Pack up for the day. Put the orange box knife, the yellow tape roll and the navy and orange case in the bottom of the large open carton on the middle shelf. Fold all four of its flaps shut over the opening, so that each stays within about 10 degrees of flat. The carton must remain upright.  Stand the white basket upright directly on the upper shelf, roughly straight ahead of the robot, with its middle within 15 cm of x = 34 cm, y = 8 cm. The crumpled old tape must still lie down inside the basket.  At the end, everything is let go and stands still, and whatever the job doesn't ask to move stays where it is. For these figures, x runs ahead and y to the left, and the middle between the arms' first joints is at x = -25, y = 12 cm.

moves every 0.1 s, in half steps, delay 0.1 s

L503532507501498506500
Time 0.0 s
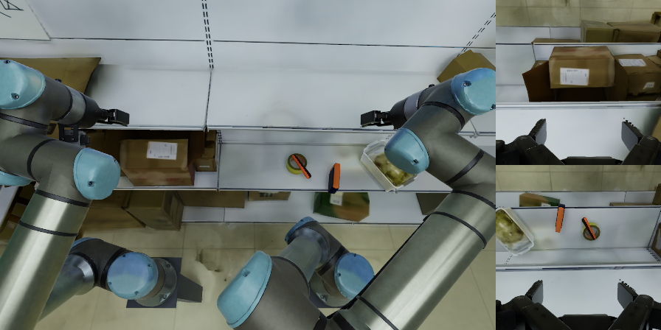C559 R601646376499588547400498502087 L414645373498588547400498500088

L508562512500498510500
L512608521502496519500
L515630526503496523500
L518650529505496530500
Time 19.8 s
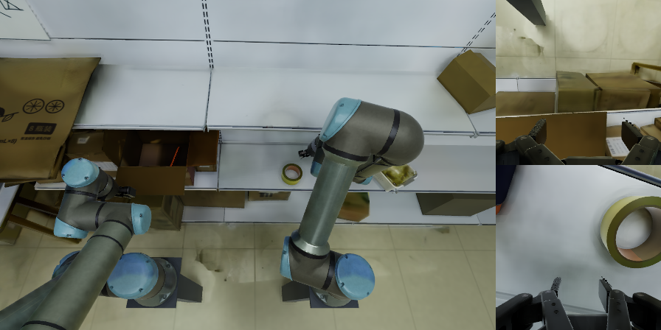C559 R585779428491595530404499474048 L391725351485597520401485497088

R462522413
R472542436
R482560463
R493562494
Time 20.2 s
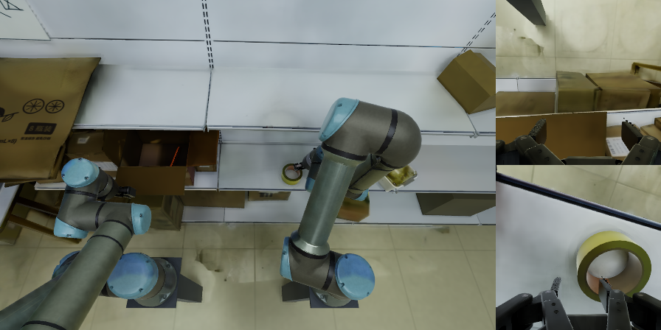C559 R579785414491595530404499474048 L391725351485597520401485497088

R496554501
R499530506500500498460
R498516502500500498460
R498502500500500500460
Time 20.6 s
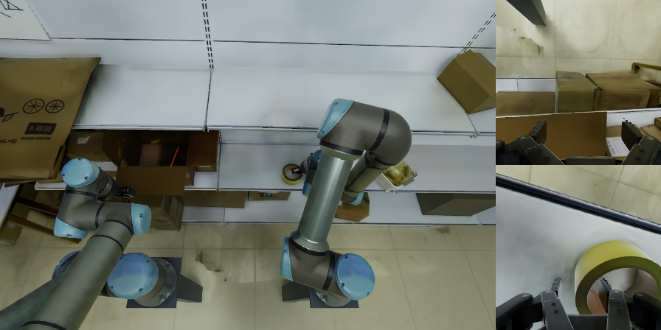C559 R578793414492595530404500474039 L391725351485597520401485497088

R500500500500500500468
R500500500500500500484
R500498500500500500484
R500498500500500500483
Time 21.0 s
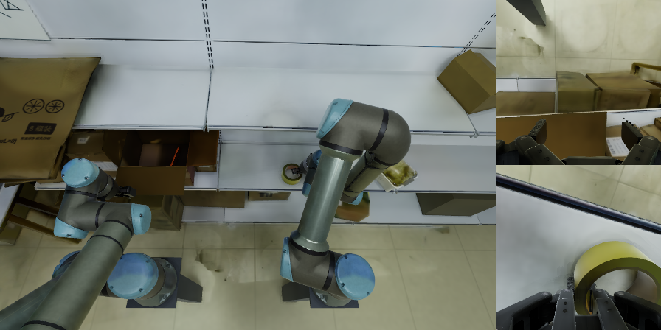C559 R578794414492595530404500474016 L391725351485597520401485497088

R494474499
R489450495502502500490
R451426509514504503490
R419422524523504507490
R386412540530504511490
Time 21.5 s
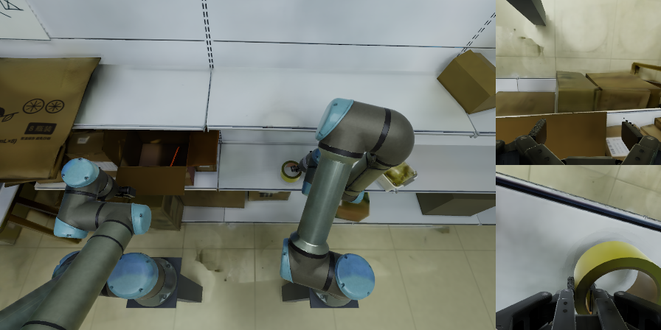C559 R573785415491594534403500475016 L391725351485597520401485497088

R382406541530506513490
R376402539531506515490
R377400537533506516490
R377400535533504518490
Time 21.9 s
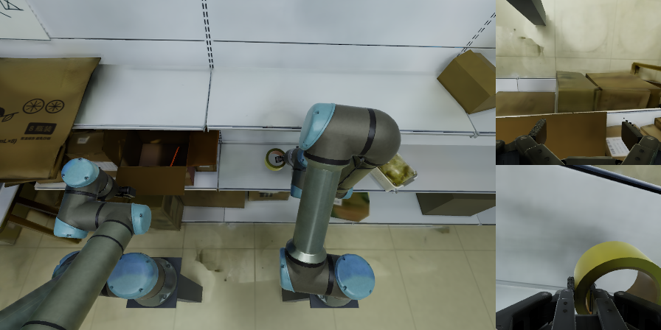C559 R552768422485584552402496478016 L391725351485597520401485497088

R377398534532504520490
R378398532530502519490
R376396529530502521490
R373398526530500521490
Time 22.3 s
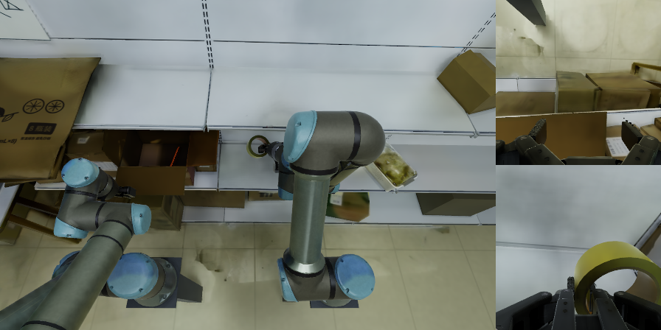C559 R530750428477570568403489479016 L391725351485597520401485497088

R373400524530500523490
R368406521528498521490
R366412519527496518490
R358428513526490514490
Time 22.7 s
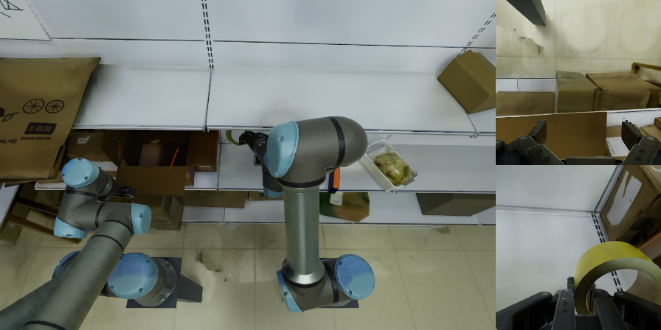C559 R507733432468553579405480475016 L391725351485597520401485497088

R352440509523488507490
R345462504519484498490
R341476503517484489490
R342498501513480480490
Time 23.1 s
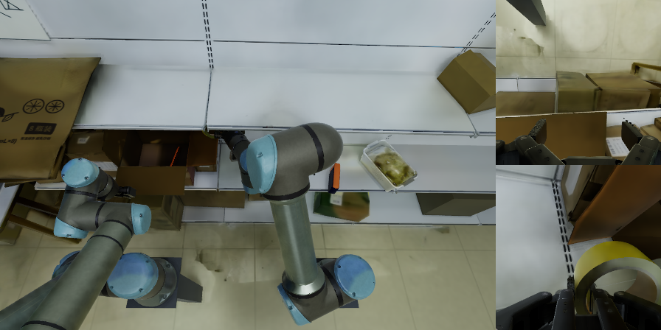C559 R480722434460541582408481465016 L391725351485597520401485497088

R340508500512480476490
R342524499509478469490
R345534497508480465490
R351552497506478456490
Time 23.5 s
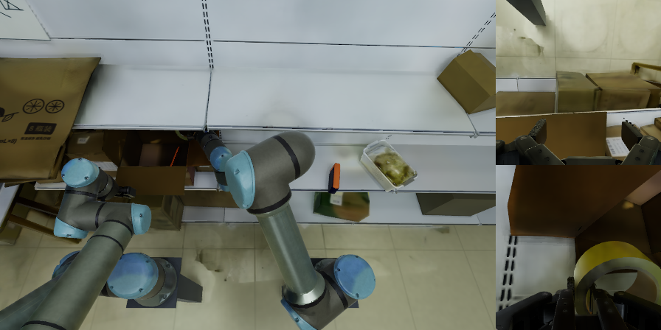C559 R451724434457542580412498453016 L391725351485597520401485497088

R357562496503476451490
R369580497498474446490
R382586498496474444490
R394598496492470445490
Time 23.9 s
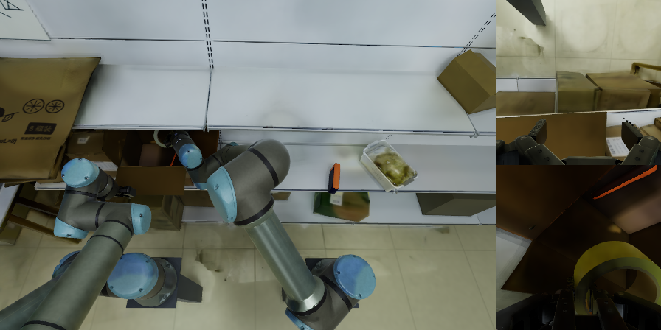C559 R426736434460554574424525440016 L391725351485597520401485497088

R400600496488468446490
R407606493480464452490
R410610490475462455490
R420612484467460464490
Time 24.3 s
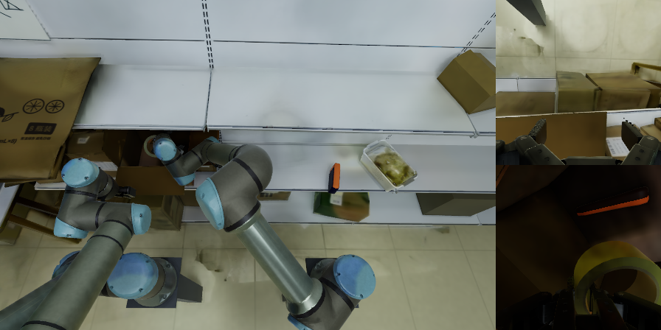C559 R408754434466572560449540424016 L391725351485597520401485497088

R425610479462462469490
R439600470455464480490
R448592468452466485490
R459576462450470493490
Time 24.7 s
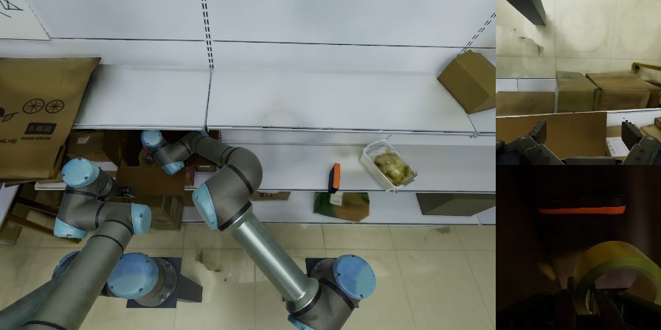C559 R395773429470590532476526406016 L391725351485597520401485497088

R463564463452472495490
R479556475467484499490
R488552491484492500490
R496548501
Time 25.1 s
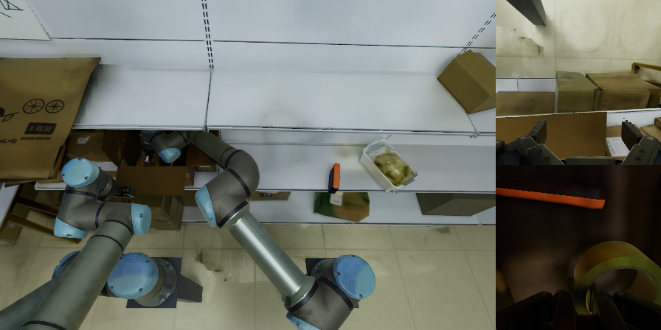C559 R390785424469595504491501400016 L391725351485597520401485497088

R495544503
R498528502
R500512500
R500502500500500500516
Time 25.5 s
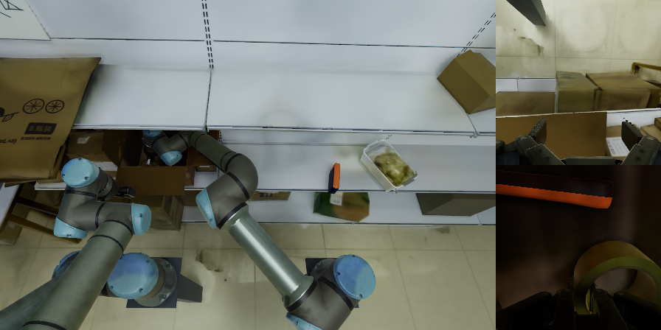C559 R389791424469595503491500400016 L391725351485597520401485497088

R500502500500500500516
R500498502500500500516
R500502500500500500509
hold
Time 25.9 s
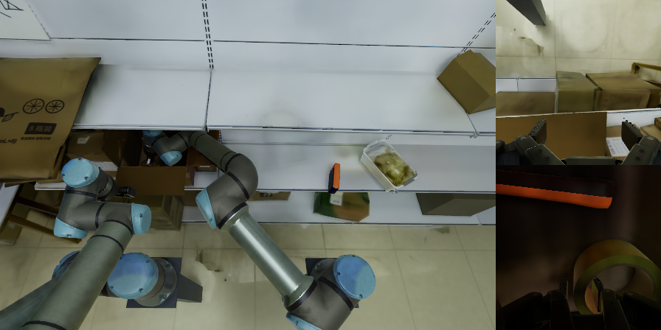C559 R389791424469595503491500400032 L391725351485597520401485497088

hold
hold
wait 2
R502472498
R505446497
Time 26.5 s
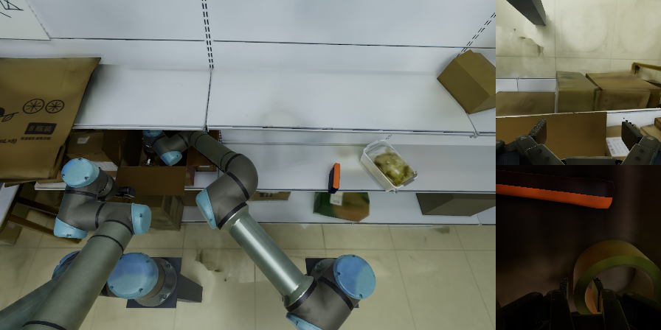C559 R389791424469595503491500400032 L391725351485597520401485497088

R520428513519506498500
R534428532538512494500
R551426545554520496500
R558418544558522499500
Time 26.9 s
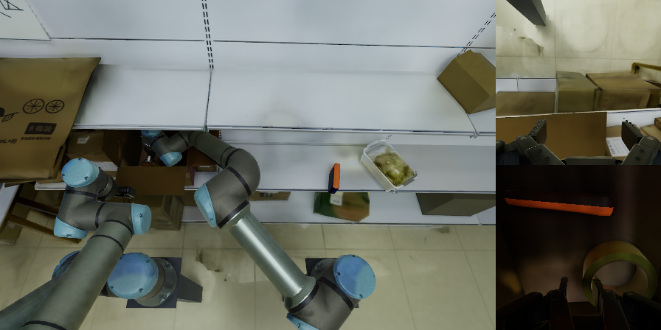C559 R394781427471594518486515402032 L391725351485597520401485497088

R573406539556526505500
R581394533555528509500
R594384521547530517500
R602384513542532524500
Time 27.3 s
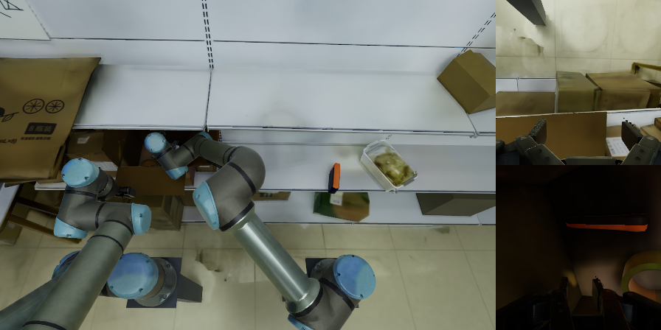C559 R407764434475581553470546416032 L391725351485597520401485497088

R614388505530532531500
R622392505526532537500
R631404499518528537500
R636412498514526538500
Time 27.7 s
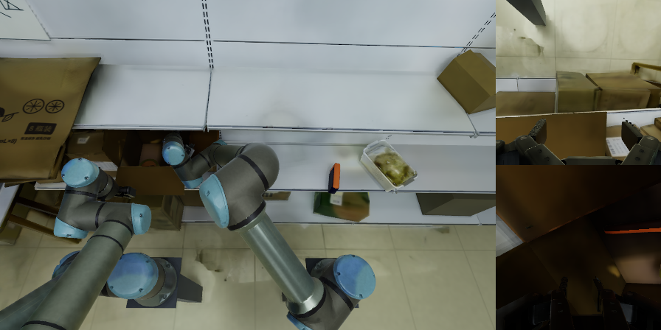C559 R427745435473563573445552435032 L391725351485597520401485497088

R645430494507524534500
R649442493505524532500
R654462490500524527500
R656472489497524524500
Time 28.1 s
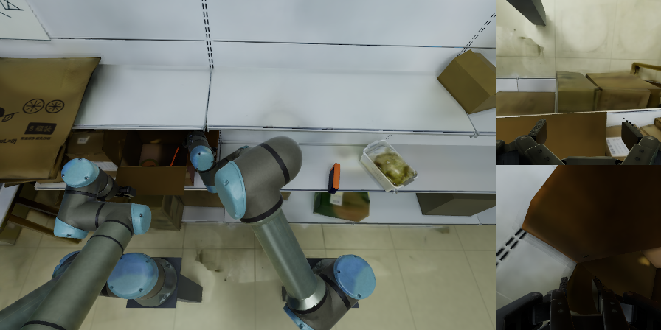C559 R454734434473554580426542447032 L391725351485597520401485497088

R657488487492522519500
R657496485491520514500
R656512482488520509508
R656520480484520507508
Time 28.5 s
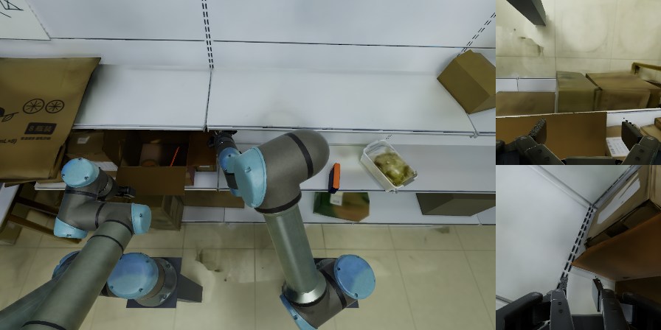C559 R482732432478555581415531456032 L391725351485597520401485497088

R655530478480518506513
R655534478481518504506
R653540476481518504510
R651542475479520503506
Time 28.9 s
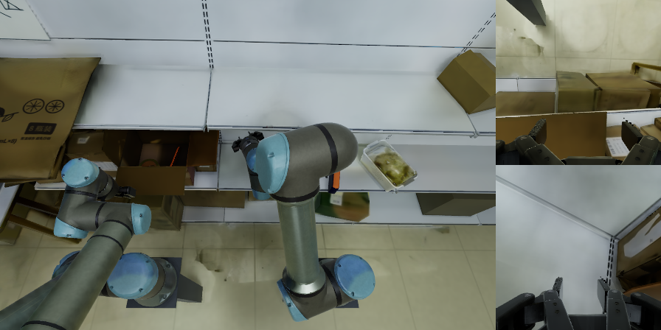C559 R510738428486564576410523464045 L391725351485597520401485497088

R650542473478520505510
R648544472479522503505
R648544470481522504510
R651544469480522506505
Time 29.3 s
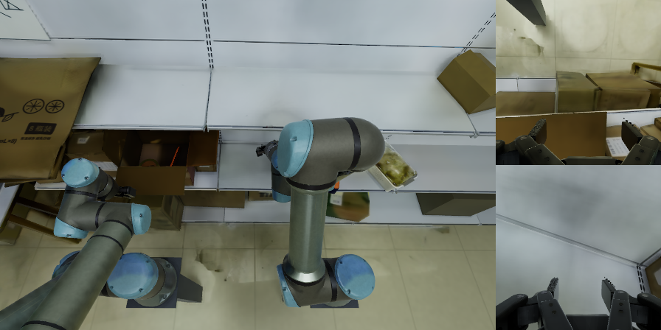C559 R538746423494573568405517473055 L391725351485597520401485497088

R651544467480524508510
R649544466480524508505
R649544466480526506509
R652542465482526506505
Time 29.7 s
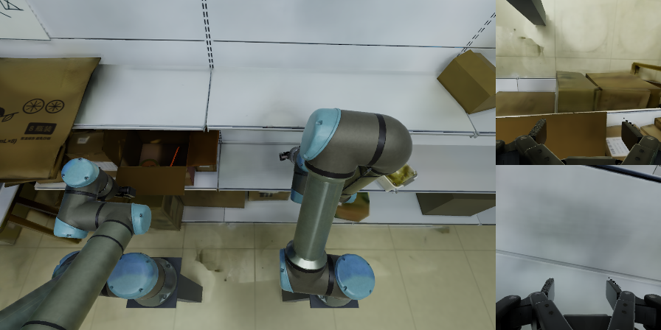C559 R565755418500581558401510486065 L391725351485597520401485497088

R650542464484528509505
R648542462484528509500
R644542461484528509500
R642540461486528507500
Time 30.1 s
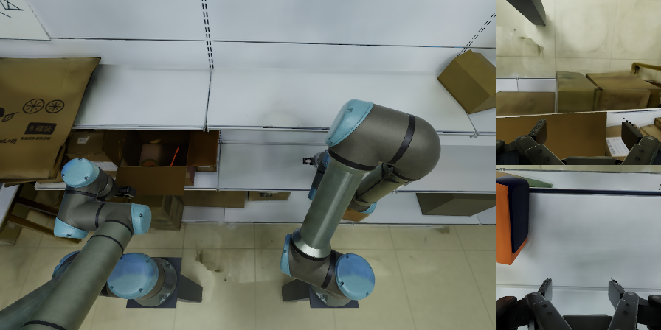C559 R592762411505587549400505503069 L391725351485597520401485497088

R626534467490524508500
R611530470490522506500
R583522478493516505500
R566518482495512503500
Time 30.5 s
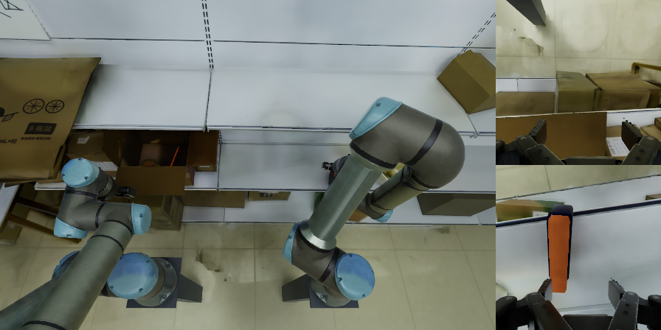C559 R614768405508591542402501517069 L391725351485597520401485497088

R535510492498506502500
R515504495
hold
hold
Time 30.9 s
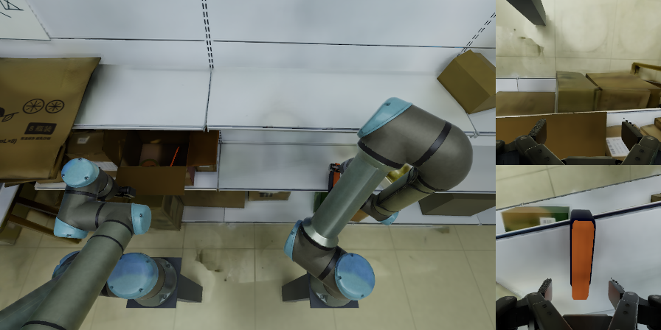C559 R621770404509591540402500521069 L391725351485597520401485497088

hold
R495522495
R494546490
R494564492
R498560498
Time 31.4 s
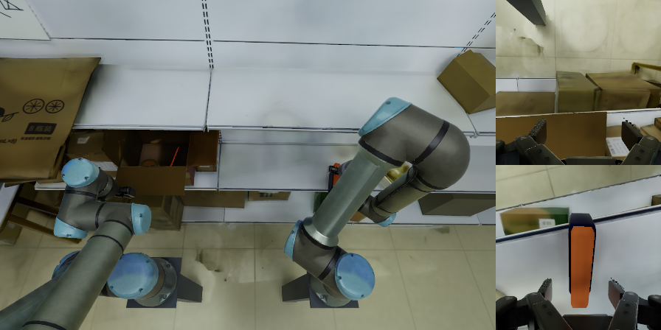C559 R620775403509591540402500521069 L391725351485597520401485497088

R501550504
R501544506
R501528506500502500460
R501514504500502500460
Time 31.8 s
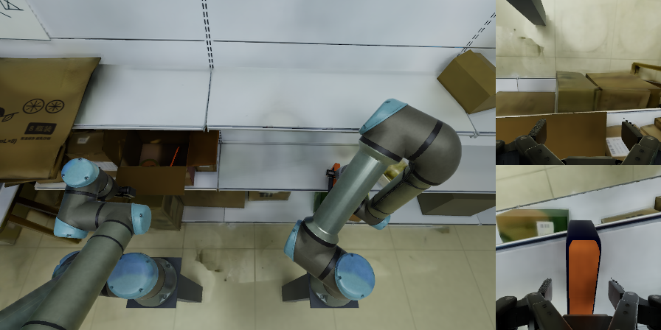C559 R620784403509591540402500521069 L391725351485597520401485497088

R500502500500502500460
R500500500500500500460
R500500500500500500463
R500500500500500500465
